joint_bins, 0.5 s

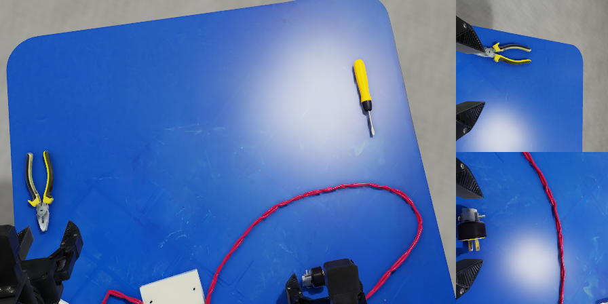R joints 35 -24 32 -104 -31 16 -35, 154 -147 29, 50 0 -87, 0 -100 0, 79. L joints 35 57 -17 -119 58 11 34, 294 302 144, 64 -1 -77, 0 -100 1, 65. Camera 174 17 1028, 23 -3 -97, -15 -99 0

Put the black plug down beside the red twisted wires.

150 98 107 76 114 134 121 194 128 128 128 128 128 128 128 159
